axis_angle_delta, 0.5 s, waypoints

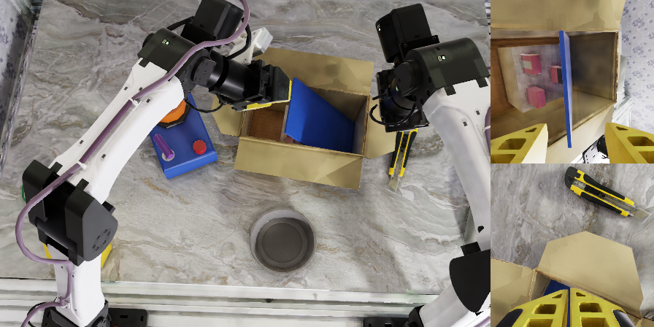R 369 -229 224, 29 -11 -95, -95 -13 -27, 0. L 380 -27 228, 6 -71 -70, -14 -70 70, 38. Camera -3 -5 935, 35 3 -94, 4 -100 -2

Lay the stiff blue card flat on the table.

left position: 0.7 -2.4 -3.0; rotation: 0.02 -0.43 0.90 1.5; gripper: 4.0
